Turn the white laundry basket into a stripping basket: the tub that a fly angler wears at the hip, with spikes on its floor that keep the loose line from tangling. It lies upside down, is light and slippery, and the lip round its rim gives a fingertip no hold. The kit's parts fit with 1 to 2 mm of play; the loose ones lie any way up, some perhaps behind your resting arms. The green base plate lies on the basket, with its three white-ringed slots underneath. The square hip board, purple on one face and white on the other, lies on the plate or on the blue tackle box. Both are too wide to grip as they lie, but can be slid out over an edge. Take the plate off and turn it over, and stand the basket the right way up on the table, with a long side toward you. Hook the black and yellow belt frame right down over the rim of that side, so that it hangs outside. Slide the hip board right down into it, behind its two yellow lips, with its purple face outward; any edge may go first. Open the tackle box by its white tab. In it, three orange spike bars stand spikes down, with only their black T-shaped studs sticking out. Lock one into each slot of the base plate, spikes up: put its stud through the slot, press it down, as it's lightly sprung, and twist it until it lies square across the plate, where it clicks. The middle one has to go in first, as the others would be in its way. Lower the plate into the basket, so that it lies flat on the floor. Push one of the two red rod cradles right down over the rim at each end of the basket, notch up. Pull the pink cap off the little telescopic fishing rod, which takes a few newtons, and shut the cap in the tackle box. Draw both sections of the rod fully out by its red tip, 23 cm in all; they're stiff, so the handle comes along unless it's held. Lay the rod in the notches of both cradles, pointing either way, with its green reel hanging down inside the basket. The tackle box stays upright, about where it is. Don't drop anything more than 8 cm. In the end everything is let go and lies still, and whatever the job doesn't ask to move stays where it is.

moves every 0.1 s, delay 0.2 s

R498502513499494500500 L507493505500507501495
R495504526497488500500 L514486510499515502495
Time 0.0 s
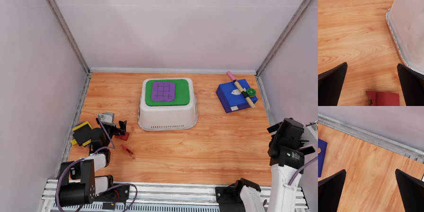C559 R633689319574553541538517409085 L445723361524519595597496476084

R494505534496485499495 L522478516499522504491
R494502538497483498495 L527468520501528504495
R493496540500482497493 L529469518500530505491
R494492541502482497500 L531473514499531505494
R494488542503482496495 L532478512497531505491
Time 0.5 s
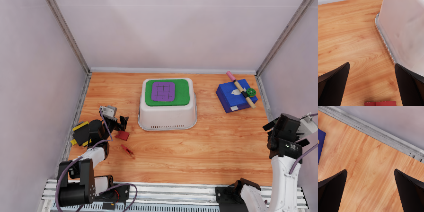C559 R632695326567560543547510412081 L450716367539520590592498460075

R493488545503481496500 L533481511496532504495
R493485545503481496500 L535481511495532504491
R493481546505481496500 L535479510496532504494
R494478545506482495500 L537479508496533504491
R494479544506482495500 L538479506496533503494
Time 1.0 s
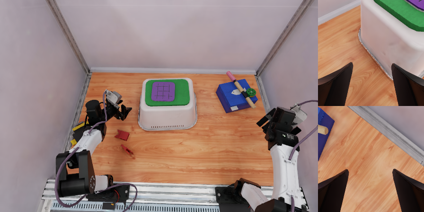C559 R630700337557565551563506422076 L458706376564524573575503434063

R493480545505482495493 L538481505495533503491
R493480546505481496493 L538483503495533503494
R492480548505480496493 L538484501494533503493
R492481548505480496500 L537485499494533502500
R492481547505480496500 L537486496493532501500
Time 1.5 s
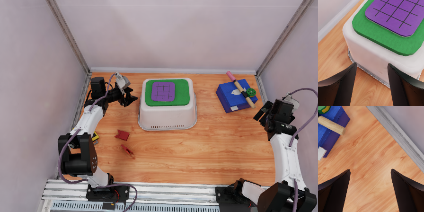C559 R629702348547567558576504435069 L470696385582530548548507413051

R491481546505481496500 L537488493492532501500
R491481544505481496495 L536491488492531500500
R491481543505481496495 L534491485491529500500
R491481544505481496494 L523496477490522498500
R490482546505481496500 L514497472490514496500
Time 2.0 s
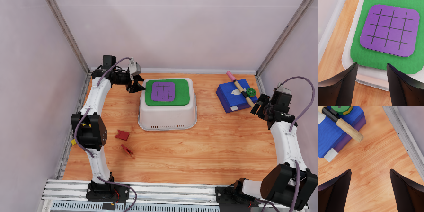C559 R627703360534569563587503450065 L482690395591538518516510402048

R489483547505480497500 L507498468489508495500
R488484547504479497500 L505491476492505494500
R489484545504479497495 L505488483495504493500
R488484543504480497495 L505487486496503493500
R487487539503481497494 L506486489498503493500
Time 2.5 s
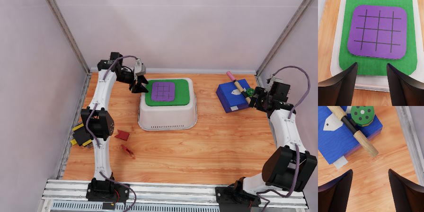C559 R625704373522571567594502467060 L486693391591542504502504400048

R486489536501481498500 L506486490498503493500
R486490536501481498500 L506486491498503493500
R486491536500480498500 L506486491498502493500
R485492536500479498500 L506486492498502493500
R484493536499479498500 L506488492498502493500
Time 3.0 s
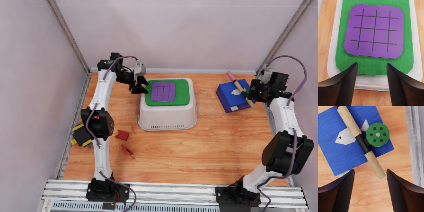C559 R624705386510572569599501484054 L486693390591542503502503400048

R483493535499479498500 L506488492498502493500
R483494533499480499500 L506488492498502493500
R483494530499480499500 L506488492498502493500
R483495527499481499500 L506488492498502493500
R483496527499480499500 L505489492498502493500
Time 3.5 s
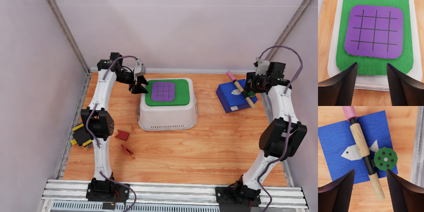C559 R623706399498574567600500504054 L486692390591542503502503400048

R482498525498481500500 L504490493498502494500
R482498523498482500500 L502492494498501496500
R483500517498484500500 L502493495
R484498508498488500500 L501494496
R485500502499490501500 L501495497
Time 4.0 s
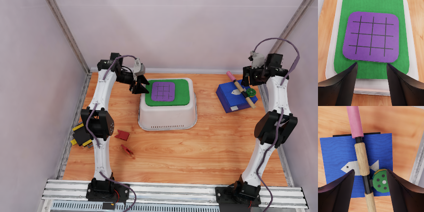C559 R621707410487576564598499520054 L487691389593538501500501400048

R486500501500493501500 L500495497
R487500503502494501500 L500495497
R488502504502494501500 L500495497
R488505505502494501500 L500495497
R489502507504494500500 L501495497
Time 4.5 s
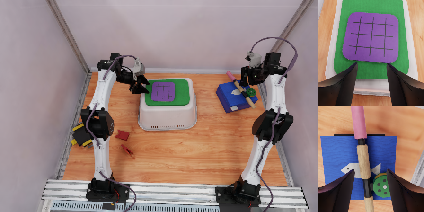C559 R620710411484578560597500526054 L487691389593537501500501400048

R490499508505495500500 L501495497
R490496508505495500500 L501495497
R490488509506495500500 L500495497
R490484510507495499500 L500495497
R490484510507495499500 L500495497
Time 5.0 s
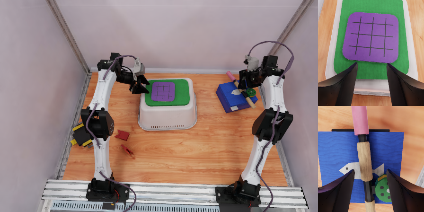C559 R620715410482580557596502527054 L487691389593537501500501400048

R490484510507496499500 L500495497
R491484510507496500500 L500495497
R491485509507496500500 L501495497
R491485509506496500500 L500496497
R491485508506496500500 L500496497
R491485508506496500500 L500496497
R491485508506496500500 L501496497
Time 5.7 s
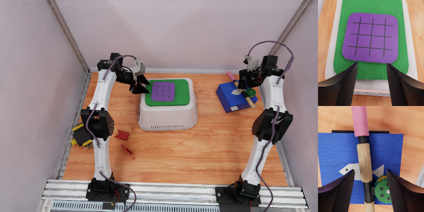C559 R620715410482580558596502527054 L487691389593537500500501400048

R491485508506496500500 L501496497
R491485508506496500500 L500496498
R491485508506496500500 L500496498
R491485507506496500500 L500496498
R493486506505497499500 L500495498
R496487505504498499500 L500496498
R499488503503499499500 L500495497
R501488502503499499500 L501495498
R501488502503500499500 L500496498
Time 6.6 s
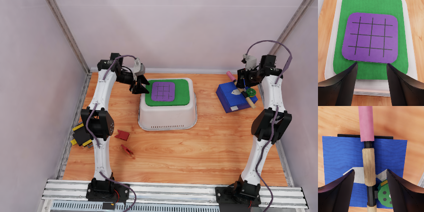C559 R617714412480578559595502530054 L487691389593537500500500400048

R501489502503500499500 L500496498
R501489502503500499500 L500496498
R501489502 L500496498
R501489501 L501496498
R501489501 L500495498
R501493502503499500500 L500495498
R500496501503499500500 L500495498
R500498501503499500500 L501496498
R500501500 L501495498
R501498500503498500500 L500495498
R501494501504498499500 L500495498
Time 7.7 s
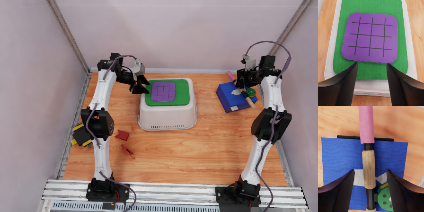C559 R617716412479578559595502531054 L487691389593537500500500400048

R501494501504498499500 L500496498
R501495500504498499500 L500495498
R501494500504498500500 L500495498
R501493500504498500500 L500495498
R500500500500500500500 L501495498
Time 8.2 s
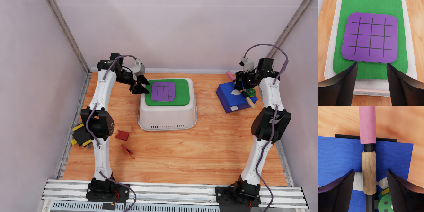C559 R616721413478578559594502533054 L487691389593537500500500400048

R500500500500500500500 L501495498
L500496498
L500496498
R501499499500500500460 L500496498
R501500499500500500460 L500496498
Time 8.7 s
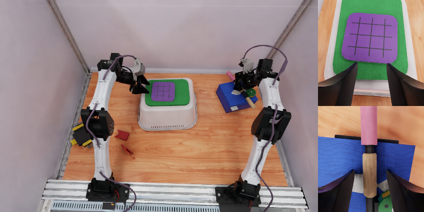C559 R616721413477577559594502534054 L487691389593537500500500400048

R501500499500500500460 L500496498
R501499499500500500479 L500496498
R501487499500500500479 L500496498
R500475498500500500479 L500496498
R500460496 L500496498
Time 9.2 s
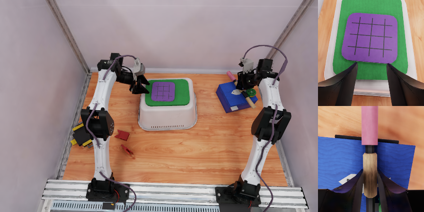C559 R616721413477577559594502534022 L487691389593537500500500400048

R499452494500499500490 L500496498
R493470478498495500490 L500496498
R487494461495491500490 L500496498
R484513451492488500490 L500496498
R483503453497486499490 L500496498
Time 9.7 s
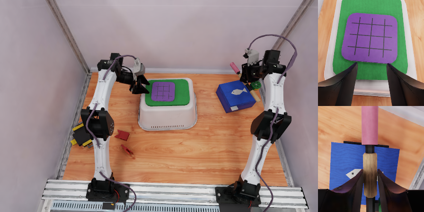C559 R616707412476575562593500536022 L487691389593537500500500400048

R485484465506485498490 L500496499
R484480466509484498490 L500496499
R488479478510487498490 L500496499
R487484478509487499490 L500496500
R485491475507485499490 L500497500
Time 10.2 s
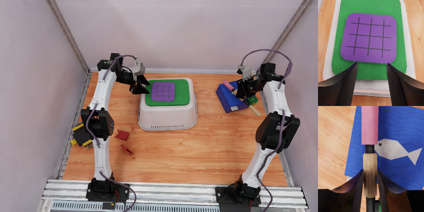C559 R609715392467582547587506549022 L487691388593536500500499400048

R480498464505483499490 L500497500
R484494472504487499490 L500497500
R482491473506486500490 L500497500
R480491473506484500490 L500496500
R476497462504482500490 L500497500
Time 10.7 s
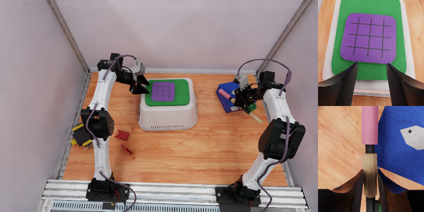C559 R604716381461581544578504562022 L487691388593536500500499400048

R472499459503480500490 L500497500
R470499458503479501490 L500497500
R471499459502480501490 L500497500
R470501457501480502490 L500497500
R469502456500480502490 L500497500
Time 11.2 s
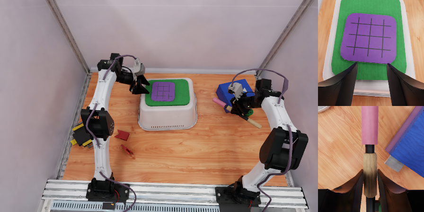C559 R596717369454580538564501577022 L487691388593536500500499400048

R473502461499483502490 L500497500
R476501466499485502490 L500497500
R479500470499487502490 L500497500
R474503464498485503490 L500497500
R469504458497482503490 L500498501
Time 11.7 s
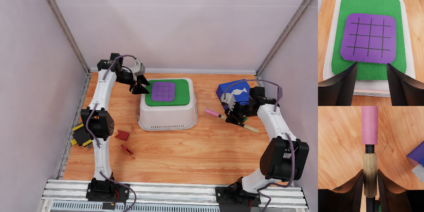C559 R587718358448580529547498588022 L487690388593536500500499400048

R471503461497484503490
R469503460497483503490
R468504460497483503490
R467505458496483503490
R465505456496482503490
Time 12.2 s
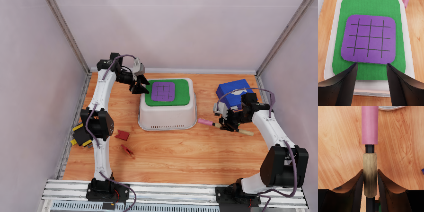C559 R577720348444581519529498596022 L487689388593536500500500400048

R465505457496483503490
R465506457496483503490
R464506457496483503490
R464506459496484504490
R463506461497484504490
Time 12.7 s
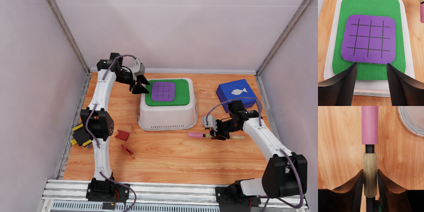C559 R564723335441581505506498600022 L487689388593536500500500400048

R474504473497489504490
R474504474497491503490 L500503500
R472505473497491503490 L500503500
R466507467497488503490 L500503500
R475505472496492502490 L500503500
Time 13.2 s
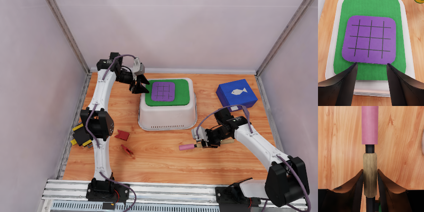C559 R552725325440580493486498599022 L487689388593536500500501400048

R475504475496494502490 L500503500
R473505475496494502490 L500503500
R467507469496491502490 L500503500
R476506475496494501490 L500503500
R478511477496495501490 L500503500
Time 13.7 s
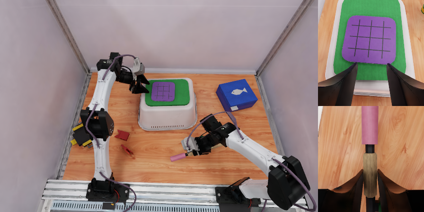C559 R540727315441579483470497595022 L487689388593536500500501400048

R478516479496495500490 L500503500
R481517480495496499490 L500503500
R488525486495498499490 L500503500
R496528494496502499490 L500503500
R500528497496502499490 L500503500
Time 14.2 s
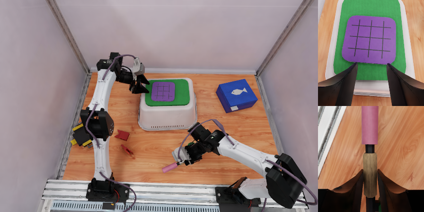C559 R529730307442578476458497591022 L487689388593536500500501400048

R500525497496502498490 L500503500
R499520498497502499490 L500503500
R500516497 L500503500
R501515496497501499490 L500503500
R502515496497501499490 L500503500
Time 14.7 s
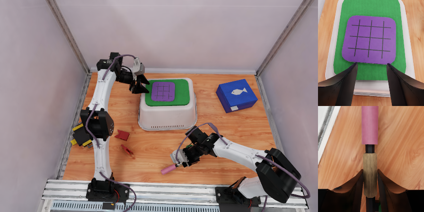C559 R529738307442578476459498591022 L487689388593536500500501400048

R502515495497501498490 L500503500
R503515494496501498490 L500503500
R503515495496501498490
R503515495496501498490
R503513494496501498490
